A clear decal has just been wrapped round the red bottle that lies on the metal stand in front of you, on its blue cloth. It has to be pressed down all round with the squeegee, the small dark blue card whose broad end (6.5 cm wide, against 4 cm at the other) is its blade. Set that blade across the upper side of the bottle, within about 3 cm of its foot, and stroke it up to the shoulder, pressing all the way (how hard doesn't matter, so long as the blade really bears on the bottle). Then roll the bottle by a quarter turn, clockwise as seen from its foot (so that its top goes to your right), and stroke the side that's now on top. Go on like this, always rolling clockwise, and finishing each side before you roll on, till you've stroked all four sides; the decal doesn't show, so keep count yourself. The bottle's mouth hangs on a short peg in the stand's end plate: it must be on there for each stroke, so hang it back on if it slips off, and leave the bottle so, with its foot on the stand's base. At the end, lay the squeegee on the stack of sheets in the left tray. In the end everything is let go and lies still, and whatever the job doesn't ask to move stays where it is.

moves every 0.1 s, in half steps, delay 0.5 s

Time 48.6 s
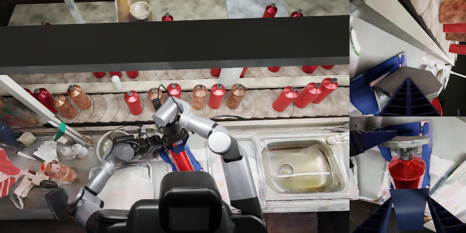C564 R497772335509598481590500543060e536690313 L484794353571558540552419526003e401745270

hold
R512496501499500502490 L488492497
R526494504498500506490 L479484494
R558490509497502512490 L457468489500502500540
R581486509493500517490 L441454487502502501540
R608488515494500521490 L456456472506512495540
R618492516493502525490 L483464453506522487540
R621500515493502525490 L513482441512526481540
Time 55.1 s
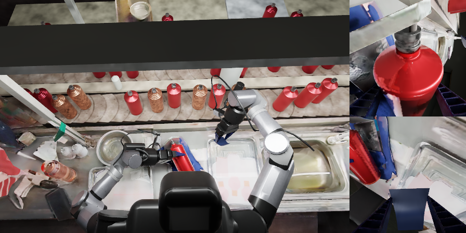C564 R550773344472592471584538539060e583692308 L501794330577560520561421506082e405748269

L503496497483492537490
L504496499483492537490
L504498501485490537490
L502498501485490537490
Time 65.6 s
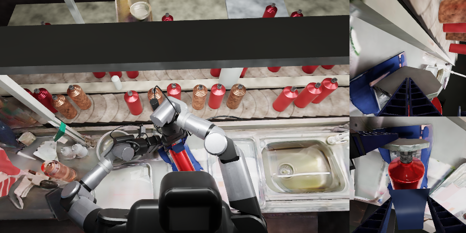C564 R497772337512598482588498548060e535690313 L484794353571558540552419526004e396737274

hold
R514496502499500502490 L488494499
R526494504498500506490 L478486496
R556490508496502513490 L457468491502500501540
R579488509492502519490 L443454489502502501540
R606488515491504522490 L459462475505514497540
R615492513491504524490 L484472462506524493540
R621500515491504524490 L510486447511530484540
R613506515493504525490 L528488441519534478535
R599510512494504521490 L537502446522528475519
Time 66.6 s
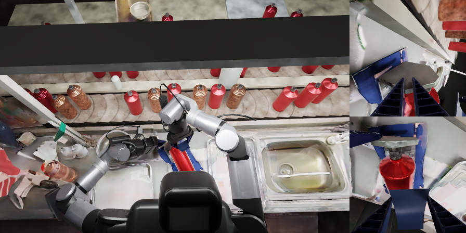C564 R508770339504598480588506547060e549689314 L477789349572559537553419526037e392735271

R586512513494506519490 L532506462524518476507
R566512509494504515490 L525514472519510478500
R558512509495504511490 L522516482516506482500
R536508506497504510490 L514514494512502489500
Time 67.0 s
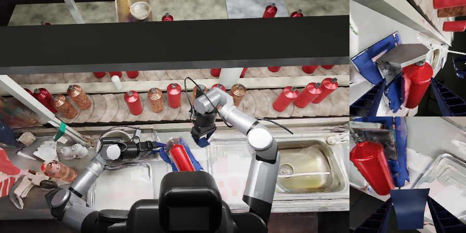C564 R535770343485595474586526545060e573689312 L481785334587545521546411503095e393738265

R527506506498504506490 L506512500507500492500
R512502501 L498506508
L495506509
L493500510
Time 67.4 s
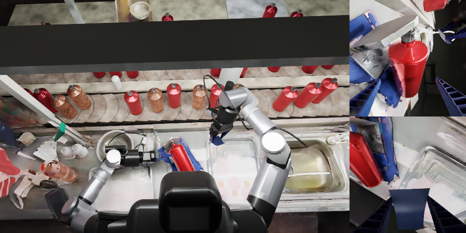C564 R547772345476593471583535543060e580692310 L488787327594530517532406487099e398746260

L493500510
L493500510
L493500510
L493500510
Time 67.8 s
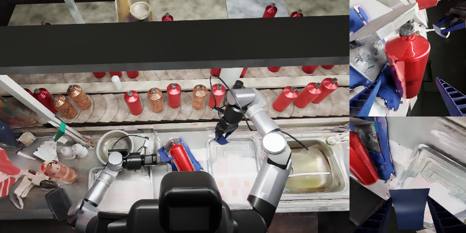C564 R550772345473592471583537541060e581694309 L489789326595525517528405485099e401749259

L493500510
L493500510
L496502507
L496500505
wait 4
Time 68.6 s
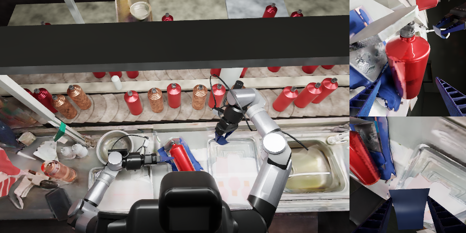C564 R550772345473592471583537541060e582694309 L489789327595525517528405485099e401749259

L505502504502500501496
L513504504
L530508505
L542512506500498500500
L550512507
L552512507
L542510506
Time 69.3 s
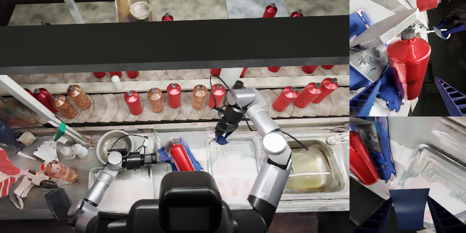C564 R550772345473592471583537541060e582694309 L490789328595526518529406483096e402750259

L530508503
L516506501498498499460
L509504498498498499460
L502502499500500500460
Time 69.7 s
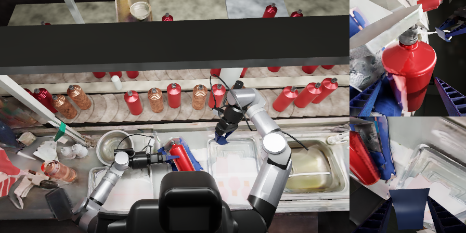C564 R550772345473592471583537541060e582694309 L499792329595526519529406484096e406752261

Re498490501 L502502499500500500460
Re498490501 L502500499499500502460
R504500501 L501498498499500504460
L500496500496500507490
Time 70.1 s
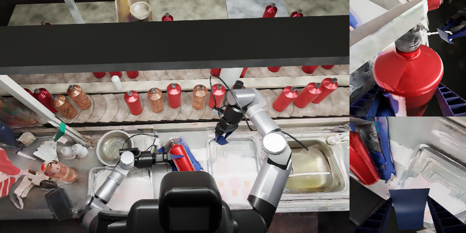C564 R550772345473592471583537541060e581694309 L502793330595525520529406484082e409753262

L499494502495498511490
L501494502490494518490
L502496501489492524490
L502496501487492530490
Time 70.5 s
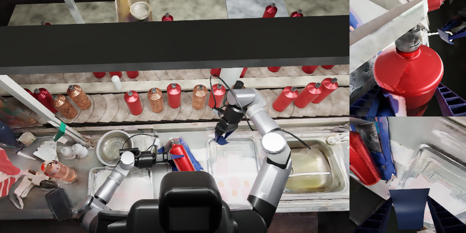C564 R550773345473592471583538541060e581693309 L502793330594528520531406485082e407752263

L502496501486490533490
L502496501485490535490
L502496499485492535490
L502496499485492537490e525484551
